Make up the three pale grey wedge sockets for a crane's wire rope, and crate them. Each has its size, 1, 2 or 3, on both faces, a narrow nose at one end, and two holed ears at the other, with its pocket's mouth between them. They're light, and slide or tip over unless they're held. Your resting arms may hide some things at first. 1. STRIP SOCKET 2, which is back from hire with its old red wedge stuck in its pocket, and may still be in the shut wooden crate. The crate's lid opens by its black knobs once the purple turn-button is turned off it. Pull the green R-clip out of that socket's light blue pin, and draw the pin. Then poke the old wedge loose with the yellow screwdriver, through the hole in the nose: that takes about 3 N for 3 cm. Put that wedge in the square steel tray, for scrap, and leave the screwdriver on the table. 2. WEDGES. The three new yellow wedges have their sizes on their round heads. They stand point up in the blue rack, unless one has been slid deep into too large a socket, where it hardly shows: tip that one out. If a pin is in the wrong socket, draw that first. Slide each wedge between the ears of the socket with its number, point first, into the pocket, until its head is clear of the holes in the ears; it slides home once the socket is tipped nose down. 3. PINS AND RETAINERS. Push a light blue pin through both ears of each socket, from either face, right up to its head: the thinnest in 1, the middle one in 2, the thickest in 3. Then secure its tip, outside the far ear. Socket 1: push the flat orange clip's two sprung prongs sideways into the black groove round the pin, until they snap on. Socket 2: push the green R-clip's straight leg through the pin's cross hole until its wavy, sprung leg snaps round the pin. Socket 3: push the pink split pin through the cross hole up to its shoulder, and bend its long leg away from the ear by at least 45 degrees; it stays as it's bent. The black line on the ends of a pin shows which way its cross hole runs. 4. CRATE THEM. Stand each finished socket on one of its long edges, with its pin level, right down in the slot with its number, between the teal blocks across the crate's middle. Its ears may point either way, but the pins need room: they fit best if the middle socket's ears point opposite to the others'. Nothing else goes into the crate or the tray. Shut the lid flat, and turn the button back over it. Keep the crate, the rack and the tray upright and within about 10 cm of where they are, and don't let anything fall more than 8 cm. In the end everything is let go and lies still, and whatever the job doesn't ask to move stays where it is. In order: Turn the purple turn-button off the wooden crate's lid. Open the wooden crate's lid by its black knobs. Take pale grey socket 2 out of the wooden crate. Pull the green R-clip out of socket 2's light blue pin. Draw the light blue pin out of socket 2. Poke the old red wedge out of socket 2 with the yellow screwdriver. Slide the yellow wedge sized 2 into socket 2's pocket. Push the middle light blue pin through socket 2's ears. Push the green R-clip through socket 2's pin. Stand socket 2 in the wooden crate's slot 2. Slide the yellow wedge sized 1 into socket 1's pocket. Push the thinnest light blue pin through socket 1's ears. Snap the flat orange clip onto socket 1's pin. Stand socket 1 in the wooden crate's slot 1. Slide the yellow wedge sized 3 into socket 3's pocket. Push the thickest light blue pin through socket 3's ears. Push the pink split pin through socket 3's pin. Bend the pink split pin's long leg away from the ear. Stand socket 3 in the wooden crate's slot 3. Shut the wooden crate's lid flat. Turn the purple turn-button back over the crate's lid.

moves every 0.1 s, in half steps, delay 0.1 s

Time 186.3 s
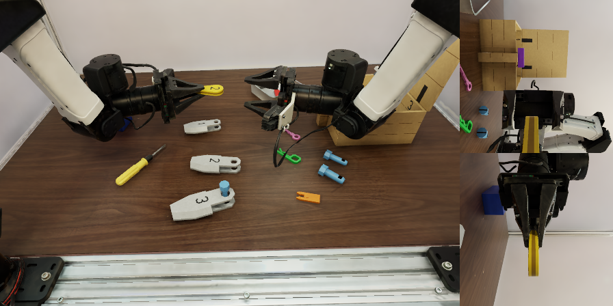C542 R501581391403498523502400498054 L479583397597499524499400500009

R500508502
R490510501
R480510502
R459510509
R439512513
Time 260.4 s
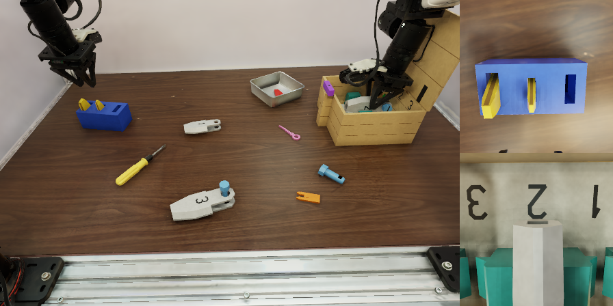C542 R582604409479598500499500600023 L408583411504598520598500479026

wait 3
R498502498500500500514
R498502498500500500510
R498502498500500500509
R503498496
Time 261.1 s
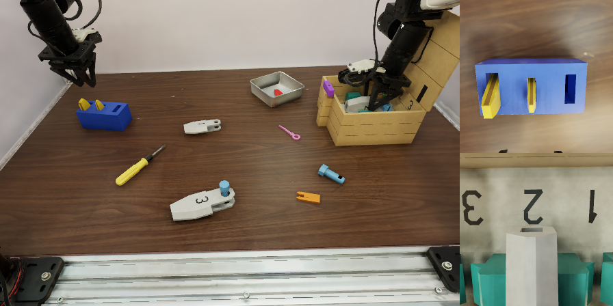C542 R581605410478597500499500600033 L408583411504598520598500479026

R505496493
R503498494
R507492495
R509488495
R513472494
R518454496
R520436498
R526420497
R525430493
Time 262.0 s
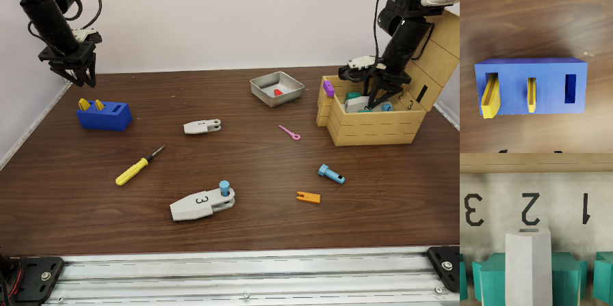C542 R581602410477597500499500600033 L408584411504598519598500479026

R525440491
R525456489
R525464489
R525468489
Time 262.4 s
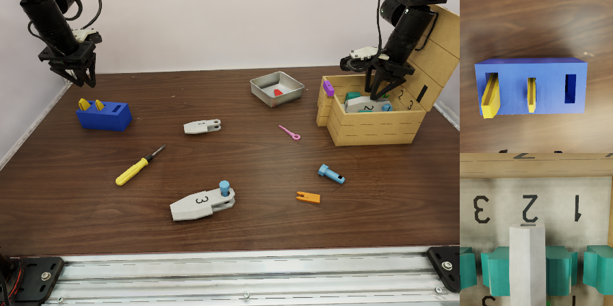C542 R581598410476597500500500600033 L408584411504598519598500479026

R523468491
R523468493
R523468493
R522470495
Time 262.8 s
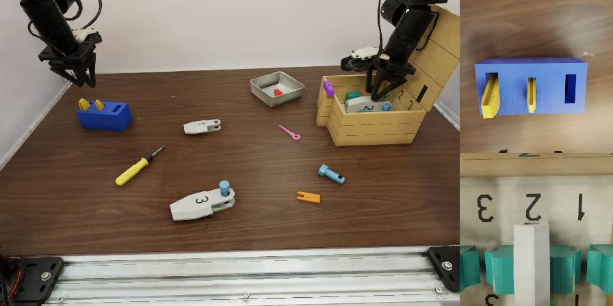C542 R581597410476597499500501600033 L408584411504598519598500479026

R516472496503500496500
R510478497503500496500
R506480499
R502484502
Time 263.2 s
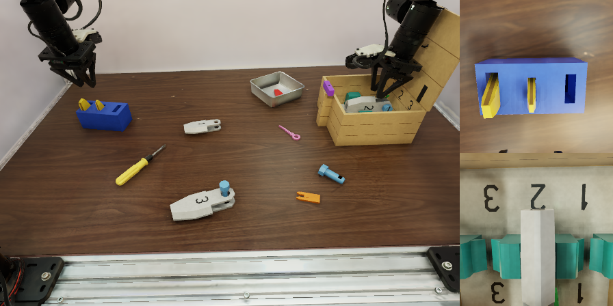C542 R583595409478597498500502600033 L408584411504598519598500479026

R500492504
hold
R498504502
R498504502
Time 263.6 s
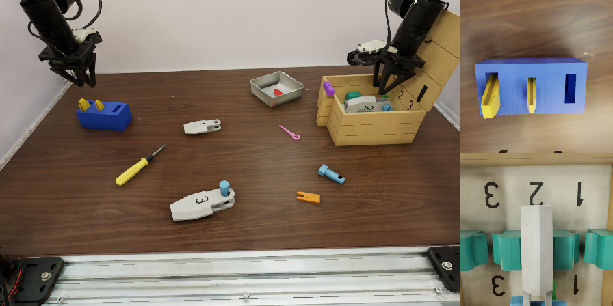C542 R584593409479598500500500600033 L408584411504598519598500479026

R498504502
R498504502
R498504502
R498504502
R500504502
R500504502
R500504502
R498504502 L500508504
R498504502 L501518506500498498500
R498504502 L502542514500496498500
L505560522498494498500
L505574528498494498500
L506582532498494496500
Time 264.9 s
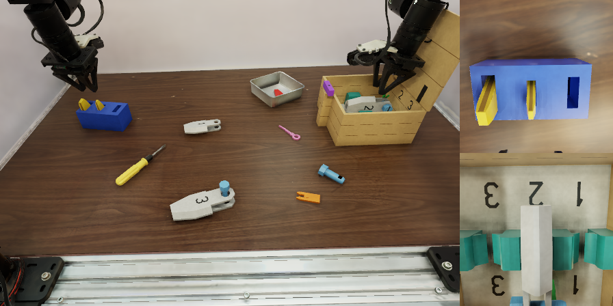C542 R584593409479598500500500600033 L408588412504598519598500479026

L503574526500494496500
L505558522502494498500
L504536520504494498500
L504524518502494498500
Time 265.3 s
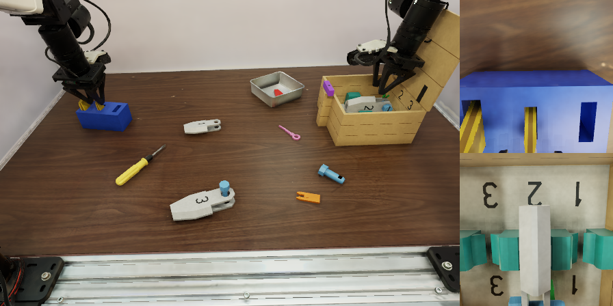C542 R584593409479598500500499600033 L408597414504598517598500479026

L502518514500494498500
L503518508498494498500
L503514506498494498500
L503512508
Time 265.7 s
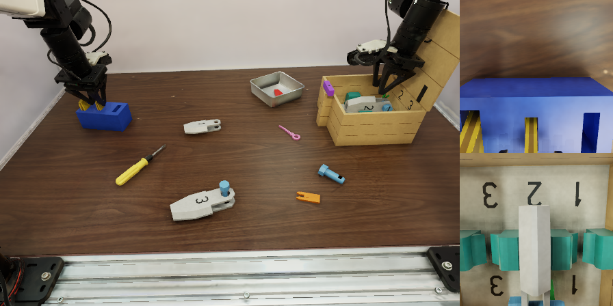C542 R584593409479598500500499600033 L408598415504598518598500479026

L501512506
L501510506
L501504506
L503498506
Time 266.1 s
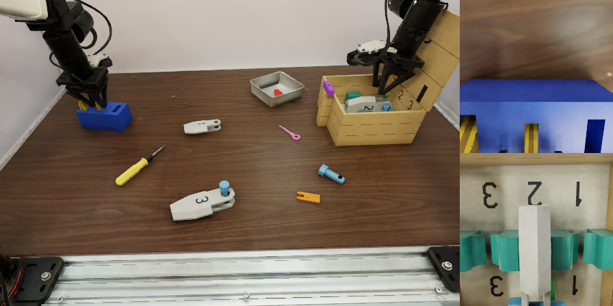C542 R584594409479598500500500600033 L408600415504598517598500481026

L503496506
L501494506
L500494504
L500494504
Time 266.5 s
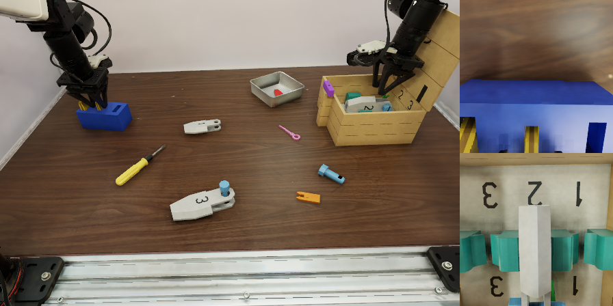C542 R584594409479598500500500600033 L408601415504598517598499482026

L502496504
L500496502
hold
hold
hold
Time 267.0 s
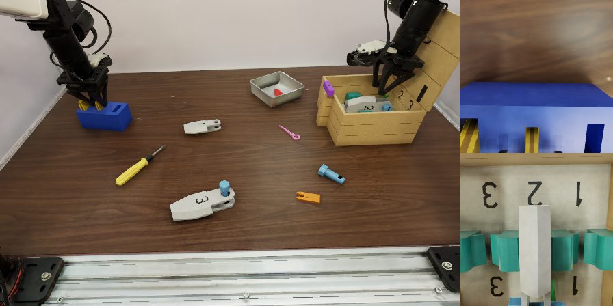C542 R584594409479598500500500600033 L408600415504598518598499482026

L502500500500502498474
L502500500500502498474
L502500500500502498487
L502500500500502500494
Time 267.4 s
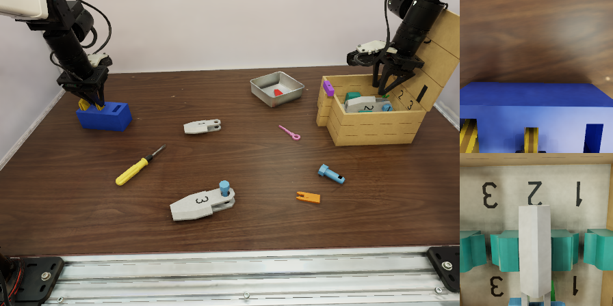C542 R584594409479598500500500600033 L408600415504598518598499482007

L502500500500502500494
L500500500500502500494
R498490498502498502500 L500494500
R494480497504496502500 L500488498
R467456494516486512519 L502470498
R442432491527478521519 L500454498
R407408481545464535513 L500438496
